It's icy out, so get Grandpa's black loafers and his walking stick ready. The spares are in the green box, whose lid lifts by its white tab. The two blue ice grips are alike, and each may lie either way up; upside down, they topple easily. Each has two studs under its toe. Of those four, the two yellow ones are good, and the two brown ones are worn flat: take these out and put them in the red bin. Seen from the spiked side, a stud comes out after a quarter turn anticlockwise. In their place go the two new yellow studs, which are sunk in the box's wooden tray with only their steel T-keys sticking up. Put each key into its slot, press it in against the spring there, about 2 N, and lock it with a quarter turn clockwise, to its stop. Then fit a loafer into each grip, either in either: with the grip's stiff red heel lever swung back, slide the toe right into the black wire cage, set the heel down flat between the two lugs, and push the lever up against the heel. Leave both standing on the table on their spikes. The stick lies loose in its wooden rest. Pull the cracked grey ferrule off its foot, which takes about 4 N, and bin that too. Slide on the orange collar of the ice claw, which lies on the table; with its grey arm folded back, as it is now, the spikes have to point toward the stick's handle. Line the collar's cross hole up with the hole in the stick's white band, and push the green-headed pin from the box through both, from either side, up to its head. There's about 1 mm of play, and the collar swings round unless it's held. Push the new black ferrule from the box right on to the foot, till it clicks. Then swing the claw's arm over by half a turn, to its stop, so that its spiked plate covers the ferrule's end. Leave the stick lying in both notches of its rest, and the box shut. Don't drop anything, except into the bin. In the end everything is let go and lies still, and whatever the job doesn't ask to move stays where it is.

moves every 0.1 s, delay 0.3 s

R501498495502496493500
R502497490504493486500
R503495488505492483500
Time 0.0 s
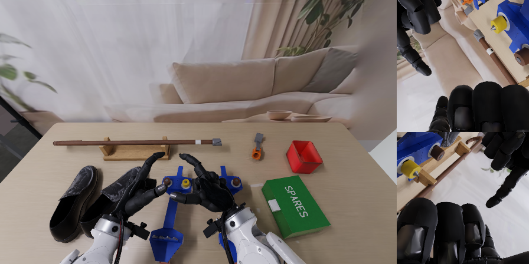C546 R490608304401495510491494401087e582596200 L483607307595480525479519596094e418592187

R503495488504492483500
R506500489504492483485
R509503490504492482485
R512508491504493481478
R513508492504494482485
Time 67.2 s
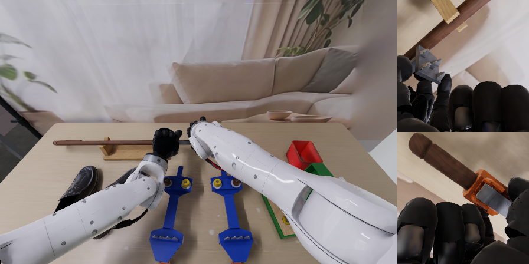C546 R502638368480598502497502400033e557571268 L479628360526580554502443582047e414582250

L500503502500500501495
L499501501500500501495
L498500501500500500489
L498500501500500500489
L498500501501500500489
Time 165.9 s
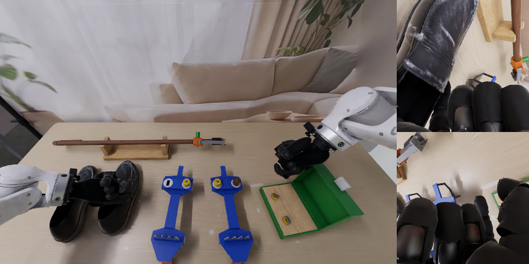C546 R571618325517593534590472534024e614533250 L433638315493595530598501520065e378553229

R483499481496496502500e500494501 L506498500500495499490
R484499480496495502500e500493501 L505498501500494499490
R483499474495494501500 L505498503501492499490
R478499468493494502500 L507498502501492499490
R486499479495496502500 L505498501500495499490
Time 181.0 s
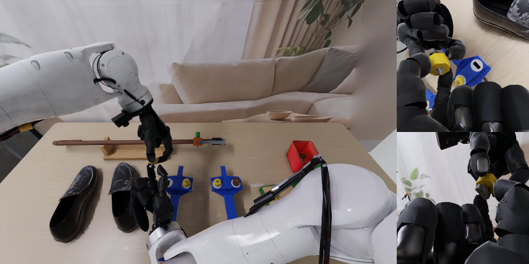C546 R473601314523459588587469462020e558567271 L474597316512542410526586544019e414534276

hold
R497507486498500501500
R495513473495500502500
R494513474495499502500
R497509484491499504500 L500503501505499500490
R501509490486500507500 L501507502510497500490
R503509491483500509505 L501508501512497500490e481492490
R504508492482500509505 L501508500511497500490e483492490
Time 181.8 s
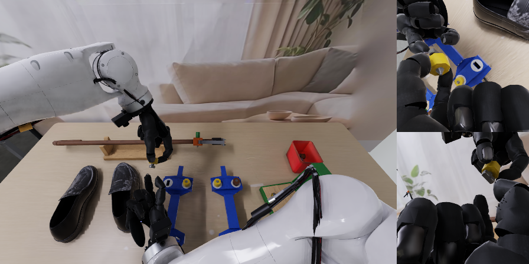C546 R472606306524467591588469465020e559570269 L474598317513545411526585546019e413533276

R504507493482499509500 L500508500511497501490
R504506493483499509500 L501509500512497501490
R504506494483500508500 L502508500512497500490
R504506494483500509500 L501508500512497500490
R504505495484500509505 L501508500512497501490
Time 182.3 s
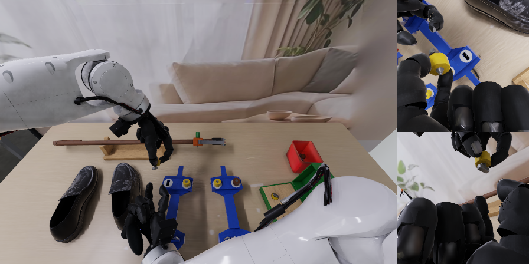C546 R474611303527501596593474474024e565570268 L475602318519562424521573565019e405531271

R504506495483500509505 L502509499511497501490
R504505495483500509505 L502509499511498500490
R504505495484500509500 L502510499511497500490
R504505495484500508500 L502510498511497500490
R504506495483500508500 L502510498511497500490
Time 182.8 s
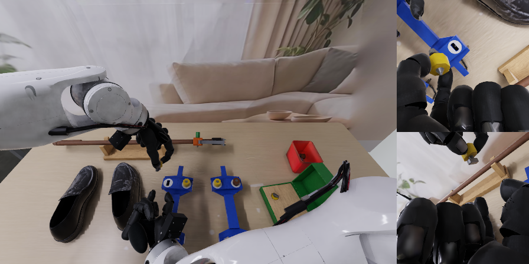C546 R476616300524535590597482481029e574569267 L476606319523577441516557581019e398532266

R504505496483500509500 L502510499512497501490
R505505496484500509500 L502510498511497501490
R505505496484500509505 L503510497511498500490
R505506496483500509505 L502511499511497500490e495512493
R505507496483500508505 L502511498511497500490e496513495
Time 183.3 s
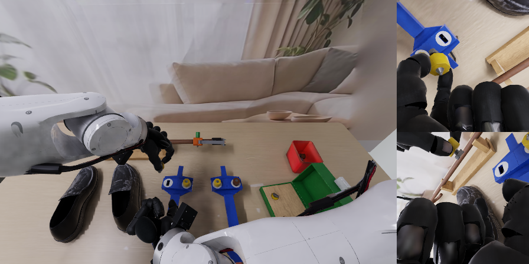C546 R478620297516564575599492486030e583567264 L476610320526588460510538592019e394534263

R505507496484500508500 L503511498511497500490
R505507496484501508500 L502511498511497500490
R506508497484501508500 L502511498511497500490
R505508498484500508500 L502512498511497501490
R506509498483501508500 L503514497510497501490
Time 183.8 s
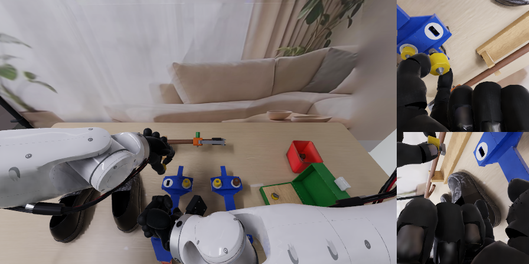C546 R480624294504586551599503487036e592564261 L477614321528595483504517598019e393539261

R506508499484501507506 L504517496508499500490
R506508499487501506506 L503518496505499500490e503520497
R505507499490500505500 L501516498503499501490e503519496
R503505499495500502500 L502510498
R502503500 L501507499
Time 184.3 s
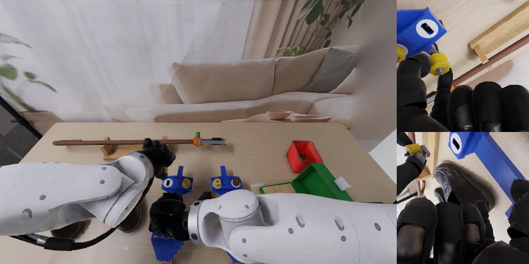C546 R482627292490596525598514484040e597564257 L477620321527596501499500600019e394544260

L501507500
L501508501
L501508500e500512495
L500508500e500514493
L499509499
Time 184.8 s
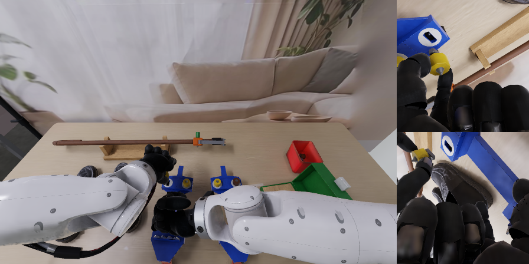C546 R483628292488597521597515483041e598564256 L478624321527596501498499600019e394549259

L499505500
hold
hold
hold
R499507501
